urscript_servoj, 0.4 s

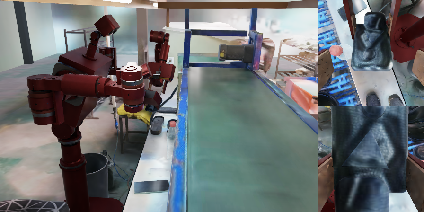R joints 22 82 8 -106 67 57 34, 332 46 304, 25 68 -69, 94 -34 0, 53. L joints -21 91 -46 -86 -95 110 19, 349 96 375, -15 -43 -89, -94 34 0, 74. Camera 497 -1214 768, -10 93 -34, 99 10 0
servoj([0.3873, 1.4354, 0.1392, -1.8430, 1.1747, 0.9970, 0.5859]) # right
rq_move(74) # right
servoj([-0.3631, 1.5945, -0.7955, -1.5012, -1.6613, 1.9226, 0.3382]) # left
rq_move(1) # left

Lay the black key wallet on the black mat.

servoj([0.3877, 1.4379, 0.1392, -1.8430, 1.1720, 0.9971, 0.5860]) # right
rq_move(218) # right
servoj([-0.3154, 1.5931, -0.7735, -1.5314, -1.6272, 1.9023, 0.3453]) # left
rq_move(0) # left
